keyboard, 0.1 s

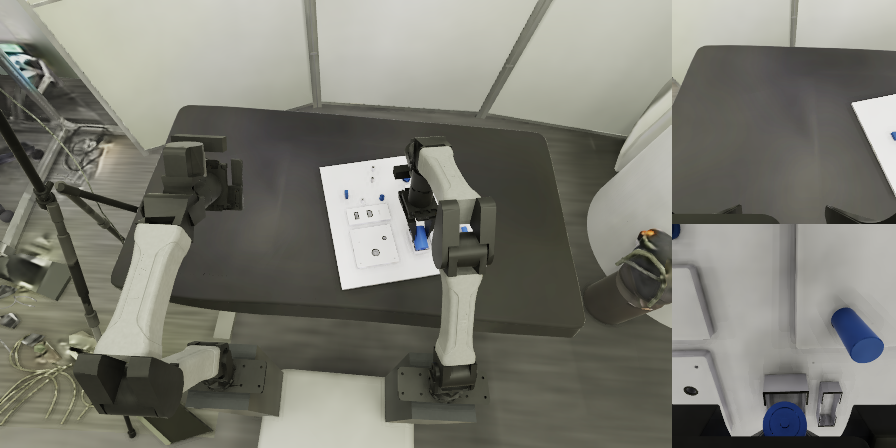R 216 883 436, 4 98 -20, 99 -1 15, 30. L -245 702 444, 3 66 75, 100 1 -5, 73. Camera 934, 0 88 47, 100 0 0

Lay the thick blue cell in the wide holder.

R> r1 s1 x6
